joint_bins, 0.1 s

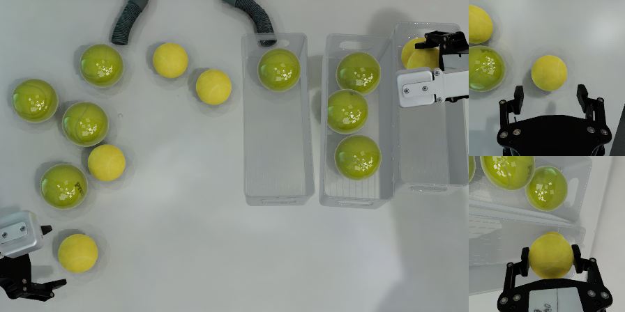R joints 82 34 -86 -42 6 -14 54, 658 -273 109, 42 32 -85, 85 20 49, 54. L joints -68 77 85 -99 -41 22 -51, 400 259 71, 19 -54 -82, -94 -34 0, 69. Camera 304 -2 867, 28 1 -96, -1 -100 -1

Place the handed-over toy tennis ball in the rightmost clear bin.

128 127 128 129 128 128 128 140 128 128 128 128 127 129 128 253
